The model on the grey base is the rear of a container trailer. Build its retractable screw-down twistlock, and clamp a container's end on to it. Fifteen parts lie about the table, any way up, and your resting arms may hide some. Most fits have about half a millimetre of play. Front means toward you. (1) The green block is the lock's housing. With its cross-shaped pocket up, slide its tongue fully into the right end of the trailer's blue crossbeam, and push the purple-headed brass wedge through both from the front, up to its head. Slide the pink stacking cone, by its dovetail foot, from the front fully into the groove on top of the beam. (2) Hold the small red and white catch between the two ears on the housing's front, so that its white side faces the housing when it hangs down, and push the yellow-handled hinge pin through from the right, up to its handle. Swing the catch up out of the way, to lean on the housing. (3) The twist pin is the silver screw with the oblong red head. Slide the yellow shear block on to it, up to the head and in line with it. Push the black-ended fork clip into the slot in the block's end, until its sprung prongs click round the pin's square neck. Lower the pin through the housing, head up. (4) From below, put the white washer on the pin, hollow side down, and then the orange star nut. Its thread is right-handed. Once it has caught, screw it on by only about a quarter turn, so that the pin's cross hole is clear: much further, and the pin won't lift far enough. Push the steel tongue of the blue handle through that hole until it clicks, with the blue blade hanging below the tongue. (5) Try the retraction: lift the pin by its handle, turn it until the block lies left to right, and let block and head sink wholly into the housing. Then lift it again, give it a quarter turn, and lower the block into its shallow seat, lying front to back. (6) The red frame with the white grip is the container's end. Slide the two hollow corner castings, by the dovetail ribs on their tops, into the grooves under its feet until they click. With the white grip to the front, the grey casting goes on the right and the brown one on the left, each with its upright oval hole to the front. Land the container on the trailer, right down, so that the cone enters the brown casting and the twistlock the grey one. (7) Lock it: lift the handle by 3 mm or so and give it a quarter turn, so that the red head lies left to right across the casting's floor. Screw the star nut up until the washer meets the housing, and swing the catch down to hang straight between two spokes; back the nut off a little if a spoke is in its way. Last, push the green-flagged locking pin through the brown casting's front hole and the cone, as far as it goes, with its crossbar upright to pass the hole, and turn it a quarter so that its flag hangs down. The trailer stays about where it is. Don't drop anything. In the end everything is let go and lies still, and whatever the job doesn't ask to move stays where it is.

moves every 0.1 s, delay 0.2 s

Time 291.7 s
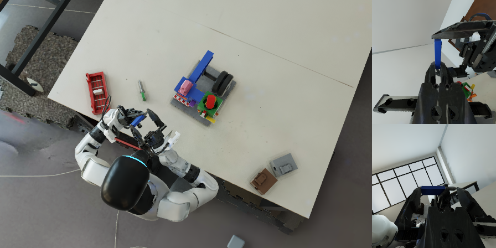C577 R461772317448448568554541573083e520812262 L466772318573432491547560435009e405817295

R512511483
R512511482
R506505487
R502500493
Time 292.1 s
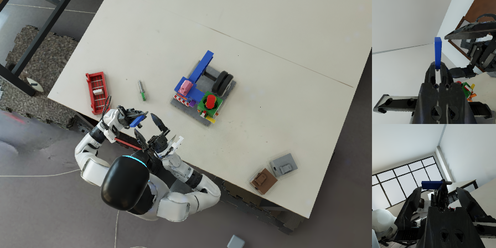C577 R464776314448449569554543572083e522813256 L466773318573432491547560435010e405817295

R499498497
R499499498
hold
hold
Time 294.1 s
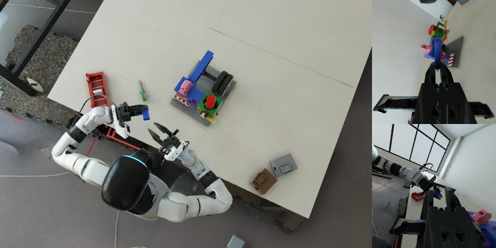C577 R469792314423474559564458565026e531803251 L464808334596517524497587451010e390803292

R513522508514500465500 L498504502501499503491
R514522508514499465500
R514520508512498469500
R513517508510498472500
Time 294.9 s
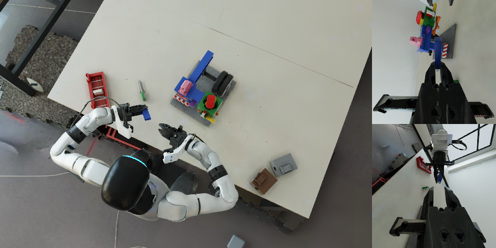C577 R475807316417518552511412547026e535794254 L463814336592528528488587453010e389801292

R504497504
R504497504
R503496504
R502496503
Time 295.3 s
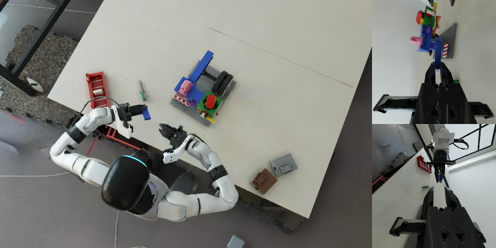C577 R475807317417518553510412546026e535794254 L463814336592528529488587453010e389801292

R501497502
hold
hold
hold
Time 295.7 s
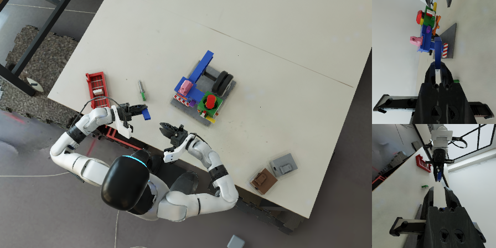C577 R475806317417518553511412546026e535794254 L463814336592528529488587453010e389801292

hold
R496502504
R492503507
R491505507
R492506506
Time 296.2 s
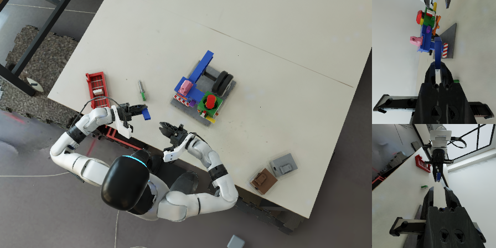C577 R474806319417517554512412546026e534795255 L463814336592528529488587453010e389801292

R493505505
R493504505
R493505504
R493504504501499499500
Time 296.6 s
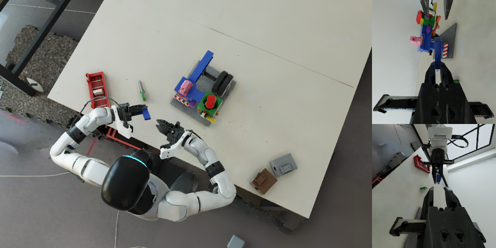C577 R472807321417517554512412546026e533796258 L463814336592528529488587453010e389801292

R495504503
R497503502
R498502500
R498501499
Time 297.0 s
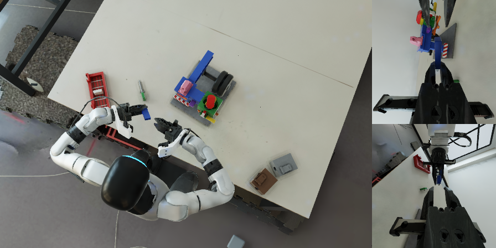C577 R470808322417517554511412546026e532797259 L463814336592528529488587453010e389801292

R498501499
R498501499
hold
hold
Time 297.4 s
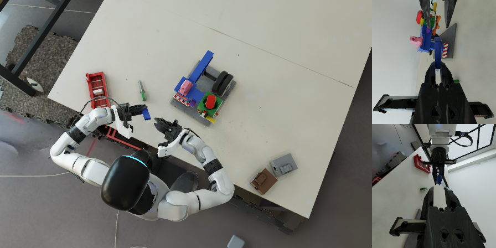C577 R470808322417517553511412546026e532797260 L463814336592528529488587453010e389801292

hold
hold
R492501505
R484502510
R481504514499501500500
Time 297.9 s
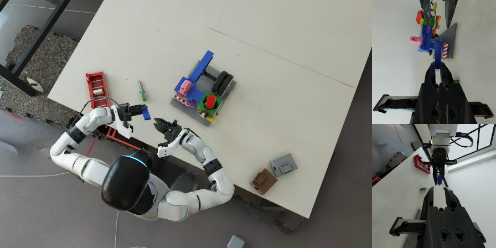C577 R469808322417517553511411545026e531798261 L463814336592528529488587453010e389801292

R484506514
R489506511
R494505508
R499503505
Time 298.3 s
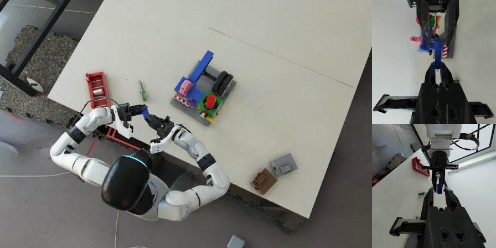C577 R462808326416516552511412545026e528799266 L463814336592528529488587453010e389801292

R500501503
hold
hold
hold
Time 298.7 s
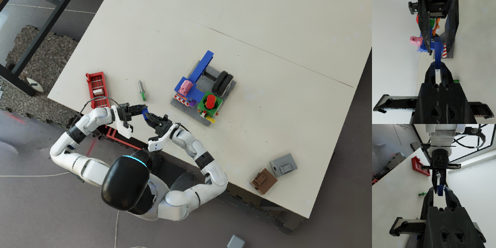C577 R461809327417517553511412546026e527800267 L463814336592528529488587453010e389801292

R500501500500500500474
R500500500500500500474
R501500500500500500488
R500501500500500500490
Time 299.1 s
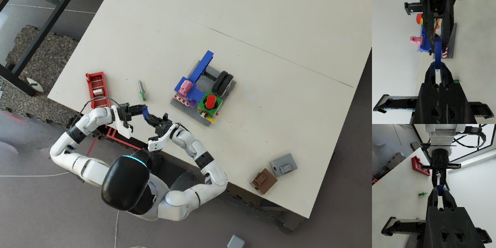C577 R461809328417517553511412546011e527800267 L463814336592528529488587453010e389801292

R500501500500500500490
R501501500500500500490
hold
hold
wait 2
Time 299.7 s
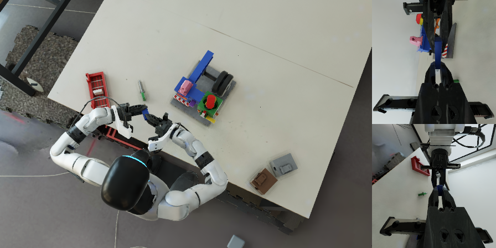C577 R461809328417517553512412546010e527800267 L463814336591528529488587453010e389801292

L500499500500500500514
L500499501500500500511
L499499500500500500508
L500500500
L492498497
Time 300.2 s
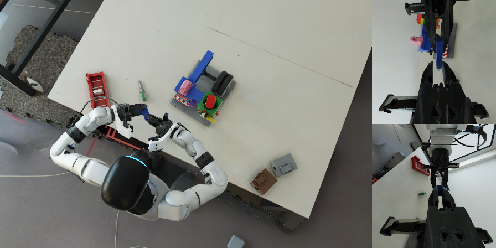C577 R461810328417517553511412545010e527800267 L463813336592528529488588453020e388801291

L484496495
L479493493
L479489493
L487491497
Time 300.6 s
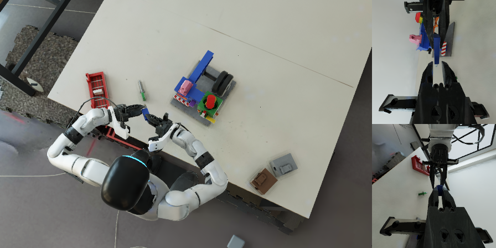C577 R461810328417517553511412545010e527800267 L459814335591530529487587452020e387799290

L494493500
L499496501
hold
hold
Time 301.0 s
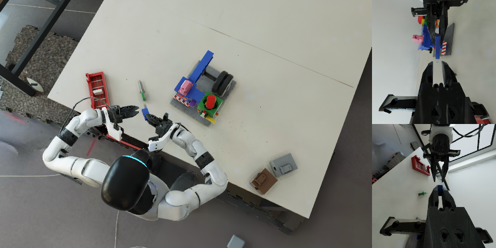C577 R461810328417517553511412545010e527800267 L455811334592528529488588453020e385797287

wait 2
R505499498504499493490 L494511496499502502500
R510499496507498485491 L490520492498503502500
R517498493513496474490 L499537487499507505500
R520498491515494468491 L511550482500510508500
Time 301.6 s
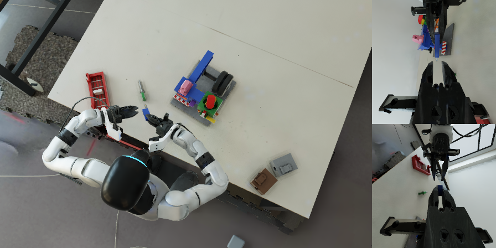C577 R463809327418519553507411544010e528798267 L454812333592528528487587453020e385797287

R523498490516494464491 L525555481505514511500
R523498490516495464491 L531557480508516514500
R525500491515497463491 L538553484515519516500
R525500493515498463491 L542550486520521517500
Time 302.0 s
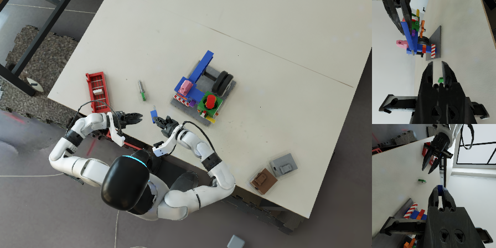C577 R470808324426540553470409528010e533789264 L459827329592535518476587458020e389804288

R528505495513500462491 L544538495527521516500
R531510496511502462491 L543528503530521515500
R536521498506507462491 L541516513528517511500
R540530500503511462491 L539509519524513508500
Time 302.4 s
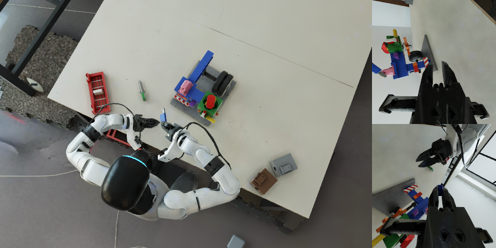C577 R479809321447560559432428512010e535782261 L474839327589546509455589490020e401812296

R544539501500516464491 L532504519518508505500
R546543501500520467491 L526501518514506503500
R547542501502523470491 L520499514510504501500
R547538502506525471491 L517497511508503500500
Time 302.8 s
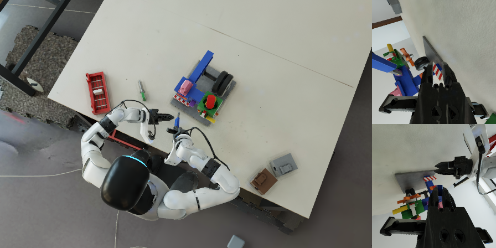C577 R492821319485575564409464521010e535782262 L487840334586549509450584521020e413812305

R545522508513522472491e490532504 L511498505505503500500
R544508513518519473491 L507498501503502500500
R534498517515511482491 L505499499502502501500
R522495518509505490491 L506498498502502500500
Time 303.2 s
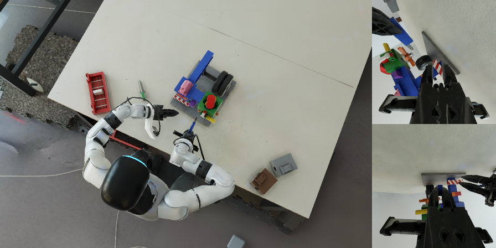C577 R506834319526570567410491544010e532792264 L491840338587549511450582528020e417811308

R512497512503502496491 L506498498502502500500
R505497507 L506498497502502500500
R502498503 L504498499
R501497503 L503498499
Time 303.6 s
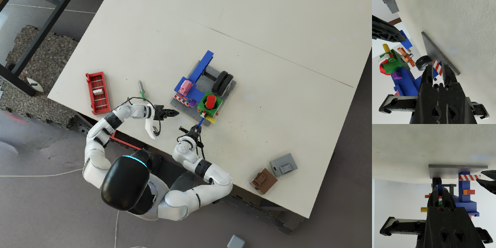C577 R514833324538560570413498550010e531795265 L492840338587549511450582529020e418811308

R501497502 L502498499
R502497502
R501498502
hold
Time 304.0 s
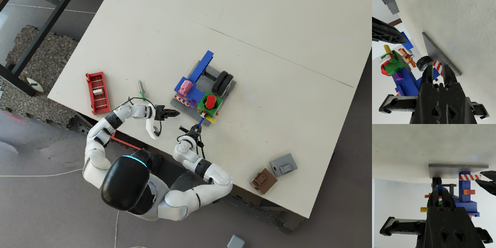C577 R514833324539560570413498550010e531795265 L492840338587549511450581530020e418811308

hold
hold
hold
R499498502501503499491
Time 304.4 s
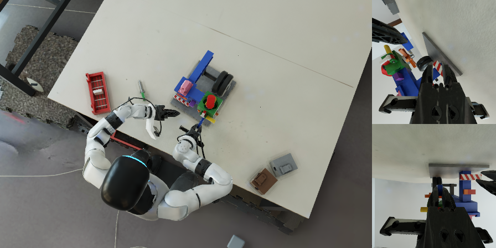C577 R514833325539559570413498550010e530795266 L492840338587549511450581530020e418811308

R499496504501506498491
R501496504501505498491
R504497504501503499491
R503499502
R502499501
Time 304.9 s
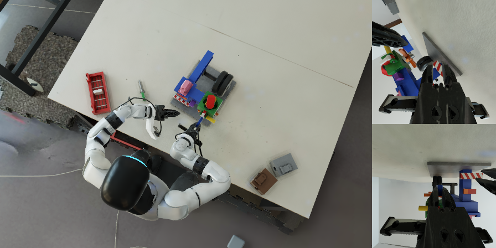C577 R513832326543558569415499553010e529795268 L492840338587549511450581530020e418811308

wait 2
R501499501
hold
R501500502
R502500502
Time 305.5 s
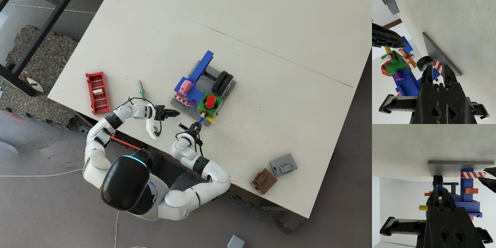C577 R514832326543558569416499554010e529795268 L492840338587549511450581530020e418811308

R503500503
R502500504
R503500504
R503499505
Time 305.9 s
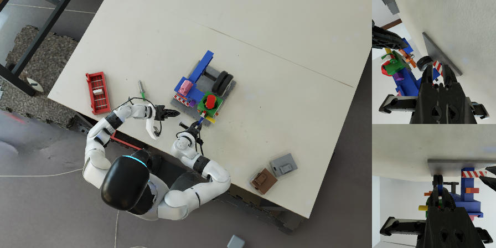C577 R515831327543558569416499554010e529795268 L492840338587549511450581530020e418811308

R504499505500501499491
R505499506
R505498507
R505498507
